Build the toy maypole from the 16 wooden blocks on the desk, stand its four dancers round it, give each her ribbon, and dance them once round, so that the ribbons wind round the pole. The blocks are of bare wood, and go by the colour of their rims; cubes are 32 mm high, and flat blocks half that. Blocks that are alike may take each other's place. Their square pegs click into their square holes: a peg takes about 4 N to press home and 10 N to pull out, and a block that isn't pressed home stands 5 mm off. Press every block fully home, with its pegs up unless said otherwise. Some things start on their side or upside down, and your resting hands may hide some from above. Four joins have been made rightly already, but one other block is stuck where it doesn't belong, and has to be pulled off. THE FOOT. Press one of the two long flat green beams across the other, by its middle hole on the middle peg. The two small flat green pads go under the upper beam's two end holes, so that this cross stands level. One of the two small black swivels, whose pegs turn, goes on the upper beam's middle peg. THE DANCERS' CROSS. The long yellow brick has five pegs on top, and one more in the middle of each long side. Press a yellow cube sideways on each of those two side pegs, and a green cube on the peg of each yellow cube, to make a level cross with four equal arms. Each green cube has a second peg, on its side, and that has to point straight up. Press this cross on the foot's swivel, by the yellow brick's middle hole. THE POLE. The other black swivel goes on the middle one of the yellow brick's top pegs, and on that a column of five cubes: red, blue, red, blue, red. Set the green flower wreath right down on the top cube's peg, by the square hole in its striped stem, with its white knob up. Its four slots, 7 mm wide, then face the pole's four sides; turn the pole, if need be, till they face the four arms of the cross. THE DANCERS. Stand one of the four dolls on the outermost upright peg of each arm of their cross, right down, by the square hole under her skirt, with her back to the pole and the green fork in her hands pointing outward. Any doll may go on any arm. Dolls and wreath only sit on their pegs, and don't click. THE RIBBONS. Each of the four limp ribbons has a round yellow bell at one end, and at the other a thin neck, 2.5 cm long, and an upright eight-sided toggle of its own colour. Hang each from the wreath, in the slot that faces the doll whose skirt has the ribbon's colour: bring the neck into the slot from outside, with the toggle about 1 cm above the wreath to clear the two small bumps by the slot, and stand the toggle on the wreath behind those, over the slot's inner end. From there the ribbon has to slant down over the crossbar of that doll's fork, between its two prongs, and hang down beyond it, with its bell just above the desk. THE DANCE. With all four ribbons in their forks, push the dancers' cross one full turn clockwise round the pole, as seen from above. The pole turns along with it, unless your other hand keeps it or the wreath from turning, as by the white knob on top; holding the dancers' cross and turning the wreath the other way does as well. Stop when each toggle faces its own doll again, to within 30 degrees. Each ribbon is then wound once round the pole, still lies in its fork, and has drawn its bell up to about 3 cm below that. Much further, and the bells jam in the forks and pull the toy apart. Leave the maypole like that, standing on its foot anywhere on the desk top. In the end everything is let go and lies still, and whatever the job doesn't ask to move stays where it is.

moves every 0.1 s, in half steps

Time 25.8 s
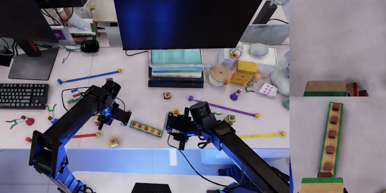C565 R512706307432570520522493597031 L449721325502600508463508408031

R376430506477486582490 L473434468513536431490
R379426505476478581490 L493432468521538433490
R384424504476474581490 L507432472527538435490
R388422501477472579490 L517430471530540434490
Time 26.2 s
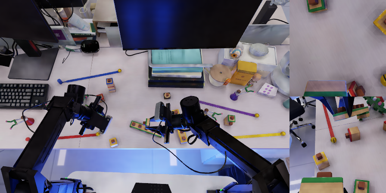C565 R489696309405531502509518598031 L445709319544589514454536419031

R419436499483478560490 L528428472533540436490
R451448497492484542490 L536426470536540435490
R480466498498492522490 L553424469541538438490
R493482496501496510490 L564424470544536440490
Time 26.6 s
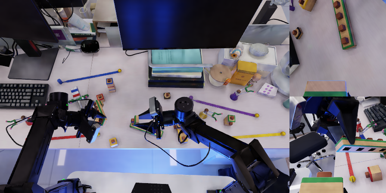C565 R481690310401509494496526597031 L451698313576563518458568440031

R499490497 L587422475551534444490
R499494497 L601422478557532447490
R499494497 L580434487545524459490
R499494497 L551448495529516471490
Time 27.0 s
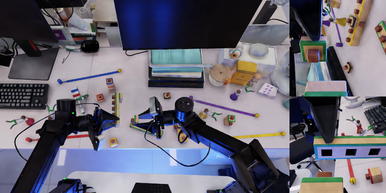C565 R481689309401508494496525597031 L466688309592536518470591470031

L524470498512508484490
L513480498506504490490
L506486497502504492490
L505488496501504494490
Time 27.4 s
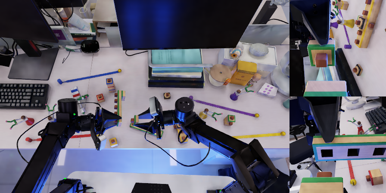C565 R481689309401508493495524597031 L468686310593532518473593474031

L505488496501504494490
L505488496501504494490
L504490498
L501494498
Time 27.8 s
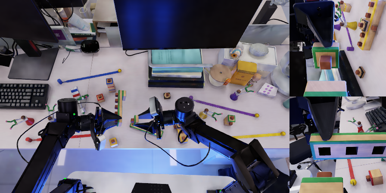C565 R481689309401508493495524597031 L468685309594530517475593474031

hold
hold
hold
hold
L512502503
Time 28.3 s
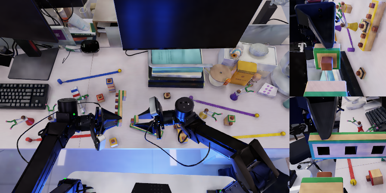C565 R481689309401508493495524597031 L468685309594529516475594475031

L523502504
L524506507
L516508509
L513508510499498502490
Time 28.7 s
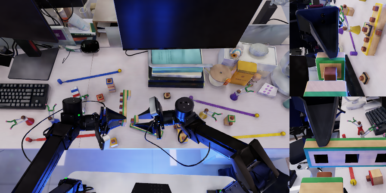C565 R481689309401508493495524597031 L473685309595528515476594476031

L513508510
L514510508
L514508508
L508508510
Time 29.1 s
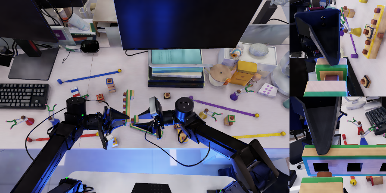C565 R481689309401508493495524597031 L476685310595528514476594476031

L502508508
L499508506
L499508506
L499506506
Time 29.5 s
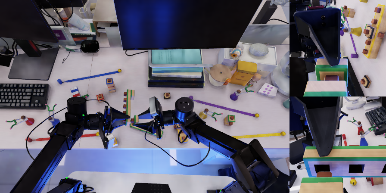C565 R481689309401508493495524597031 L476685310595528515476594475031

L499506506
L498506503
L499504502
hold
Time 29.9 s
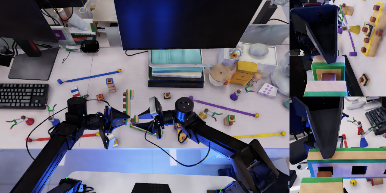C565 R481689309401508493495524597031 L476686310594529516475594475031

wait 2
L502500501
L504500500
L505500499
L505500499
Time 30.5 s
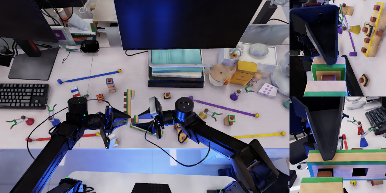C565 R481689309401508493495524597031 L476686310594529516475594475031

L504502500
hold
L505502499
L510502499
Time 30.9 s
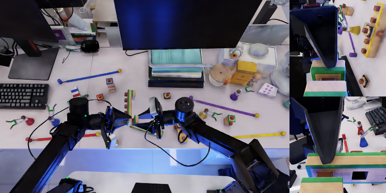C565 R481689309401508493495524597031 L477687310594529515475594475031

R497498498500498500490 L513502498499502497490
R494496494 L512502495
R492494493502498501490 L510500494
R489490491503496502490 L514500492500504500490
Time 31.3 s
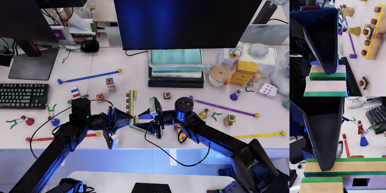C565 R480689309401508493495525597031 L479687310595529515476594474031

R486488489505496503490 L516500489498506499490
R489488491505496503490 L513498489499506497490
R489488491505496503490 L512498491501506498490
R489488491505496503490 L511498490501506498490
